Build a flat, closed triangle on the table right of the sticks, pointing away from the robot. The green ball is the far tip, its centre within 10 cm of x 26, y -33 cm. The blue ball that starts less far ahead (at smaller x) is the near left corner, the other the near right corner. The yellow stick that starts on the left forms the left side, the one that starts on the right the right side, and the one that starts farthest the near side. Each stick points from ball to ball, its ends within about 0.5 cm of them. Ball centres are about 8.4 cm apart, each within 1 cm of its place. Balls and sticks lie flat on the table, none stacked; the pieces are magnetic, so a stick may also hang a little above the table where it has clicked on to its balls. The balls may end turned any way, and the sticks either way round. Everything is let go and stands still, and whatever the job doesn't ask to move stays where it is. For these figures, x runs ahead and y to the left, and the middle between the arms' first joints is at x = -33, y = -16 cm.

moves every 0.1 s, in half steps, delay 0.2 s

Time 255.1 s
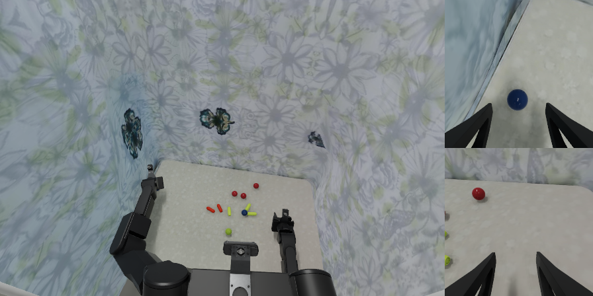C547 R577775389504539592600500495044e582769268 L406773434488582556598500521058e402726331

L491522498
L494512498
L492508497
L492506497
L492506497
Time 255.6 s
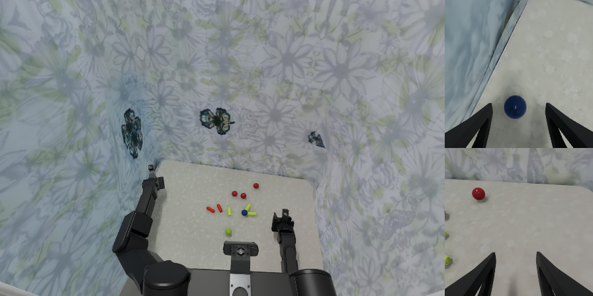C547 R577775389504539592600500495044e582769268 L406777436488582557598500521058e403727332

L492506497
L492506497
L492504497
L494504498
L493502500
L493502500
L493500500
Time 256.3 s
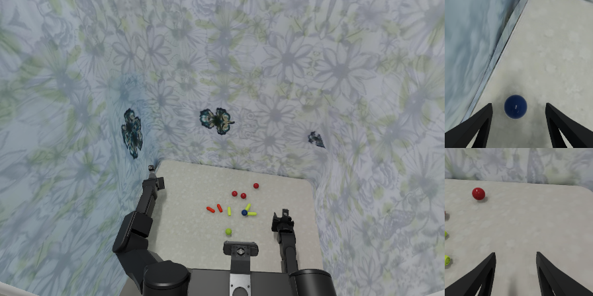C547 R577775389504539592600500495044e582769268 L406777436488582556598500520058e403727332

L496498499
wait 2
L494516501
L489534501
L484546498
L481546495
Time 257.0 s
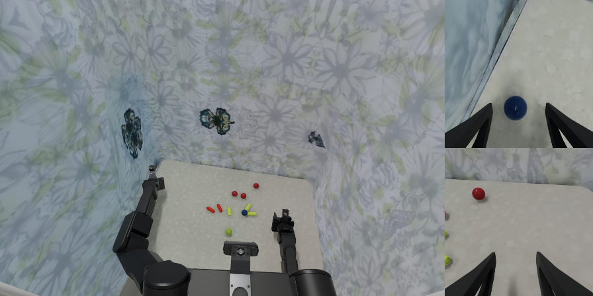C547 R577775389504539592600500495044e582769268 L406779436488581557598500520058e404727332

L500500500
L500500500500500500500
L509478515509508502500
L502484507504504501500
L502488504
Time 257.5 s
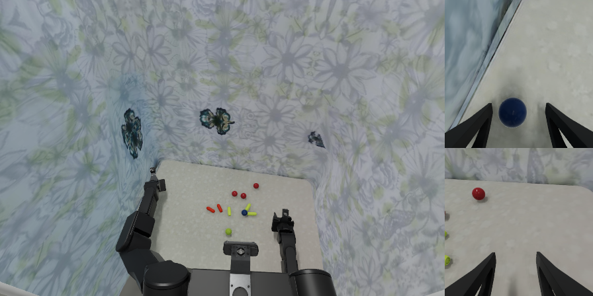C547 R577775389504539592600500495044e582769268 L407783437489581557598500520058e406729333

L502488504
L504484498506496502500
L505478494512490504500
L513474493520484507500
L518486486521480506500
L526494489525476507493
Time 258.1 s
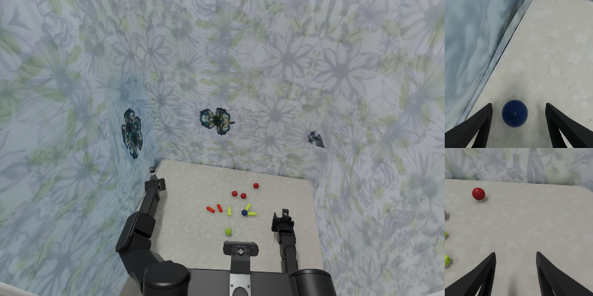C547 R577775389504539592600500495044e582769268 L405780436481578560596503527058e406730333

L531496496530472508493
L536506502528474504495
L528514504523476503500
L515518504516482502500
L506528499507486500500
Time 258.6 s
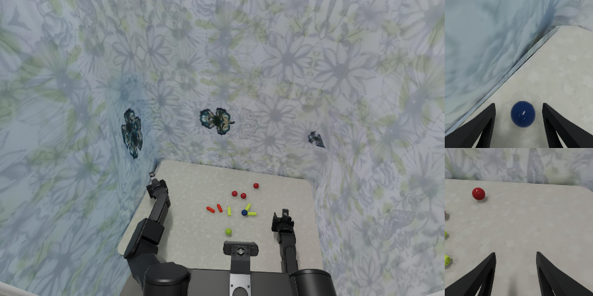C547 R577775389504539592600500495044e582769268 L404778435456559568585503552052e412738330

L494530501503490500500
L498532506
L501526506
L504514508
L509504512504500495500
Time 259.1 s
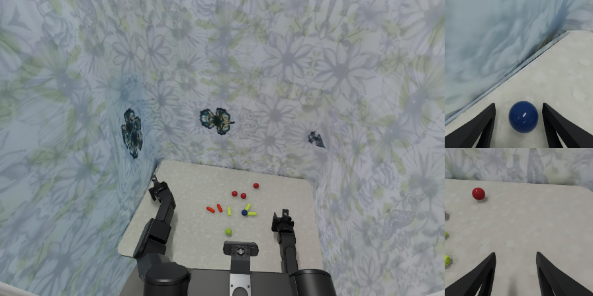C547 R577775389504539592600500495044e582769268 L403785435448554566580504560052e419742332

L510498513504500495500
L513496513503502492500
L513494513503502492500
L510492510
L510490510
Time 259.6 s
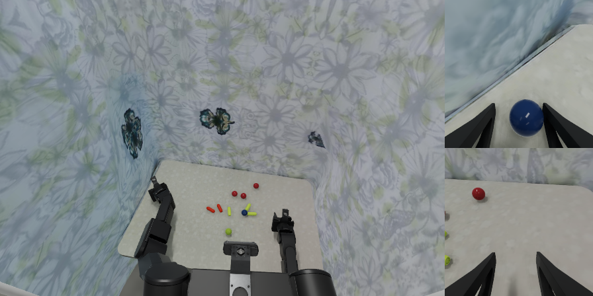C547 R577775389504539592600500495044e582769268 L402787435448555566580504560052e420742332

L510490510
L510490510
L510492507
L509496505
L508498503
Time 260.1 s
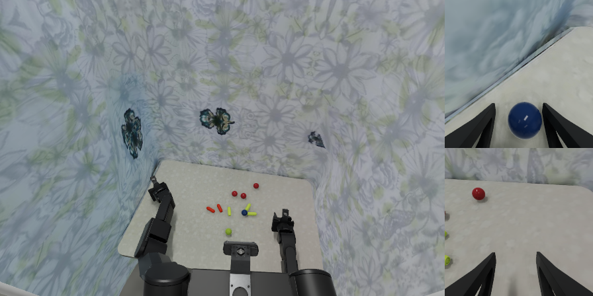C547 R577775389504539592600500495044e582769268 L402786436449555566580502560052e420742332

L506498502
L504498501
L502496501
L503496502
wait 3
L502502501
L503506500
L501508498
